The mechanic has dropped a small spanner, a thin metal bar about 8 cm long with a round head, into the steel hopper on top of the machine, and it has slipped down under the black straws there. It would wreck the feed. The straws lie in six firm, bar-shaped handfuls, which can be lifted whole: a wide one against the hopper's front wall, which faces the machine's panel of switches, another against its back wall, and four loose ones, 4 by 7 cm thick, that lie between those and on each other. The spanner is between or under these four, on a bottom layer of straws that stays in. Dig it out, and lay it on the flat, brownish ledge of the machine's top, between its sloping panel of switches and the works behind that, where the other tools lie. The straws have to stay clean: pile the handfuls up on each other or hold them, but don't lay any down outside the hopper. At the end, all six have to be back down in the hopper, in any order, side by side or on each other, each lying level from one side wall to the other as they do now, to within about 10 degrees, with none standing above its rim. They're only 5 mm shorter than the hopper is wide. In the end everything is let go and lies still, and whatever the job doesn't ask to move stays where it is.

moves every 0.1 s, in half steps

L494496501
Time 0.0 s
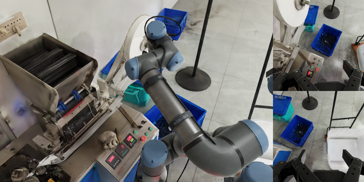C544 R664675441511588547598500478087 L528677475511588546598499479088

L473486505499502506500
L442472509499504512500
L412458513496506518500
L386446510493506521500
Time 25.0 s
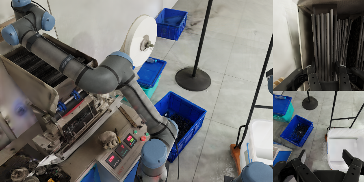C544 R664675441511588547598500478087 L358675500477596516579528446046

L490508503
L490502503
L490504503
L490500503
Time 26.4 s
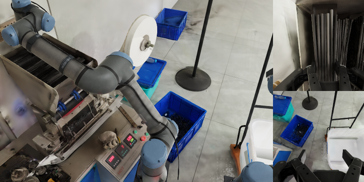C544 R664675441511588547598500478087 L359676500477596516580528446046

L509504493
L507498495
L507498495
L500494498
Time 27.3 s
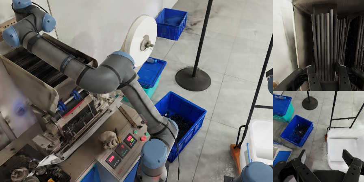C544 R664675441511588547598500478087 L360677499477596516579528446046

L505504493505500509490
L507504491505500507514
L507500495501500504509
L504500497500500500509
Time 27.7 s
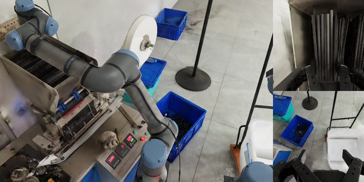C544 R664675441511588547598500478087 L361677498474595518578532447053

L502500498500500500505
L511470493
L520440486
L524438483
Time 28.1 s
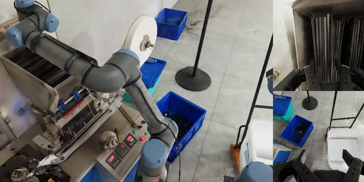C544 R664675441511588547598500478087 L363671497474595518579531447054

L522458485
L513484492
L507494495
hold
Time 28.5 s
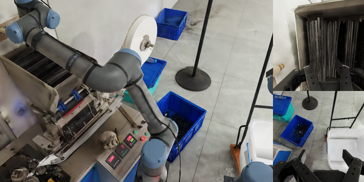C544 R664675441511588547598500478087 L365667495474595518578532447054

hold
hold
hold
L513512490497500496500
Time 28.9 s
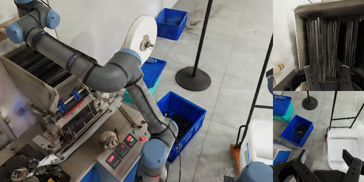C544 R664675441511588547598500478087 L365667495474595518579531447054

L553540462488500484500
L602572428479500471500
L637588404474500463500
L639582405476500465500
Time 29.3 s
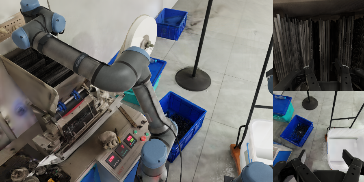C544 R664675441511588547598500478087 L384680482492600506582510444054

L603558430483500474500
L548526468491500489500
L511506491
hold
